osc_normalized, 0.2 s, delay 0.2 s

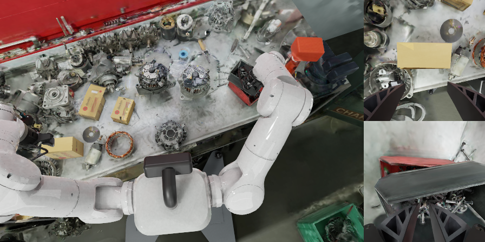R 505 -411 137, 30 -5 -95, 74 64 20, 15. L 236 495 233, 0 0 -100, 3 -100 0, 70. Camera -48 -31 1150, 35 -2 -94, -9 -100 -1

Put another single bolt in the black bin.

[0.100, 0.120, 0.069, 0.137, 0.029, -0.400, 0.49, 0.000, 0.000, 0.000, 0.000, 0.000, 0.000, -0.77]
